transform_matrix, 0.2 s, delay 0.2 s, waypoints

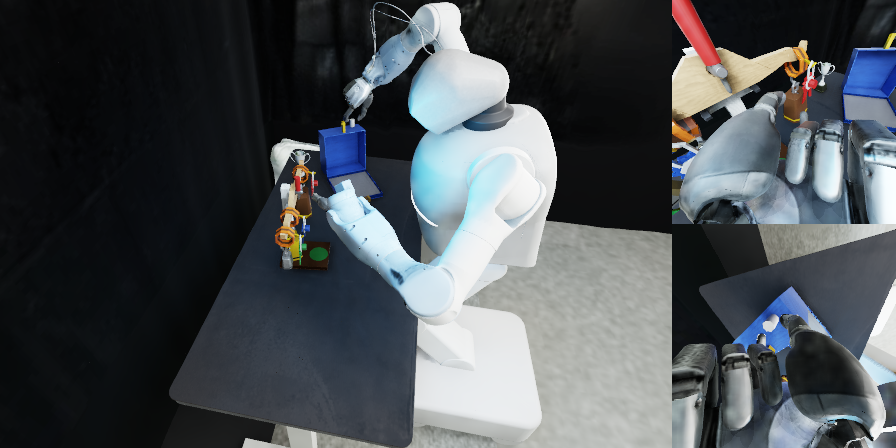R 378 -544 217, 18 -24 -95, -92 -39 -7, 38, tips -56 -69 199, -52 -114 199, -27 -76 98, -7 -80 92, 11 -87 83. L 446 -18 211, 60 -80 5, -50 -42 -76, 39, tips -50 73 198, -49 121 198, -22 76 100, -3 78 94, 16 85 83. Camera 309 932 973, 7 -74 -67, -100 -10 0
right matrix: 0.359 -0.917 0.176 0.378 -0.886 -0.394 -0.243 -0.544 0.292 -0.068 -0.954 0.217; gripper: 0.038; thumb: -0.056 -0.069 0.199; index: -0.052 -0.114 0.199; middle: -0.027 -0.076 0.098; ring: -0.007 -0.080 0.092; little: 0.011 -0.087 0.083
left matrix: -0.628 -0.498 0.598 0.446 -0.430 -0.419 -0.800 -0.018 0.649 -0.760 0.049 0.211; gripper: 0.039; thumb: -0.050 0.073 0.198; index: -0.049 0.121 0.198; middle: -0.022 0.076 0.100; ring: -0.003 0.078 0.094; little: 0.016 0.085 0.083

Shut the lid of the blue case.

right matrix: 0.359 -0.917 0.177 0.379 -0.886 -0.394 -0.245 -0.545 0.294 -0.069 -0.953 0.213; gripper: 0.040; index: -0.052 -0.113 0.199
left matrix: -0.629 -0.497 0.598 0.447 -0.430 -0.418 -0.800 -0.018 0.648 -0.760 0.049 0.211; gripper: 0.041; index: -0.049 0.120 0.198
